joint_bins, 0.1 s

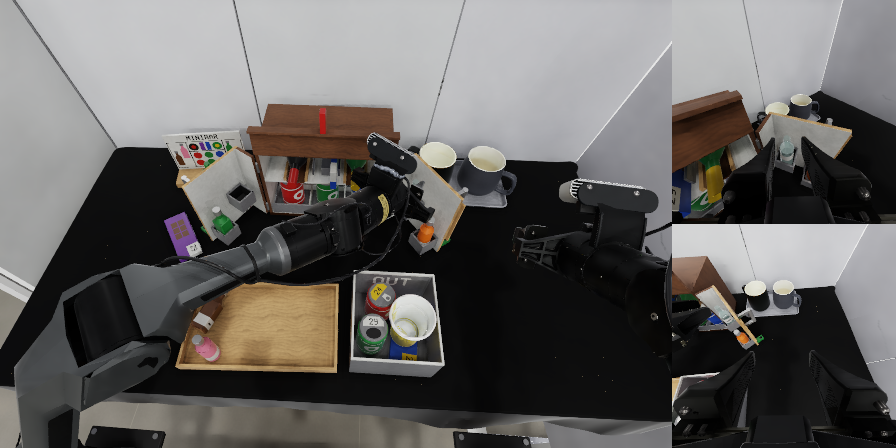R joints -6 56 -52 -2 45 3, 282 -340 235, 72 -7 -69, -12 -99 -2, 70. L joints -56 123 -105 57 18 -61, 426 -169 191, 72 -57 -40, -62 -79 0, 32. Camera 21 -49 638, 57 1 -82, 2 -100 0

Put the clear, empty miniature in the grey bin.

128 128 128 128 128 128 182 129 134 123 128 127 128 84
